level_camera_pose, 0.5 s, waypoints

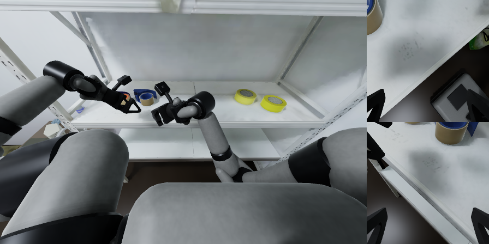R -87 332 396, -57 59 58, 71 -1 71, 89. L -230 338 434, 50 78 38, 75 -18 -63, 89. Base. Camera 445, 1 70 71, 100 -1 0
R478583349443559558571499571089 L442584358550578538575482437089 B500500500

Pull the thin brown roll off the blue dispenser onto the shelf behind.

L442584358550578538575482437090 B522511500
